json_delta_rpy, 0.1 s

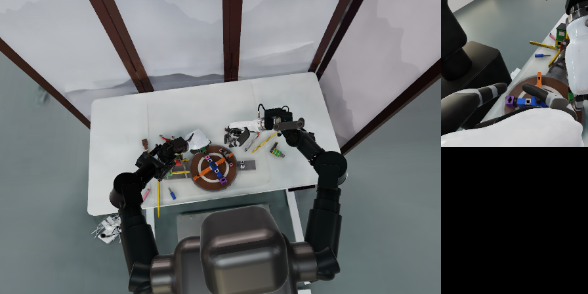R 439 -28 230, -64 64 -43, 76 60 -24, 18, tips -29 133 182, -35 168 191, -34 130 137, -57 133 135, -75 133 133. L 482 76 76, -22 -14 -97, 49 -87 2, 16, tips 46 131 180, 53 164 188, 48 129 136, 70 130 131, 89 132 128. Camera 40 19 1244, 36 -2 -93, -8 -100 -2

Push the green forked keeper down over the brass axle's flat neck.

{"right": {"grip": 0.24}, "left": {"position": {"x": -0.2, "y": 0.1, "z": -1.7}, "grip": 0.00}}
